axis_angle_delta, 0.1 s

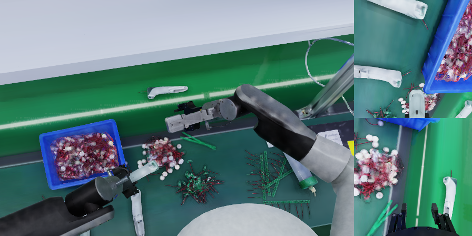R 505 -14 105, 28 53 -80, 90 13 41, 46. L 332 162 131, 31 -25 -92, 91 34 22, 27. Camera 117 62 1073, 37 -6 -93, -16 -99 0

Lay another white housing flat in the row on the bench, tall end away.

right position: 6.2 -0.2 -1.2; rotation: -0.05 0.19 -0.98 16.3; gripper: 4.6
left position: -0.2 3.7 -0.7; rotation: -0.27 0.23 0.94 23.5; gripper: 0.0
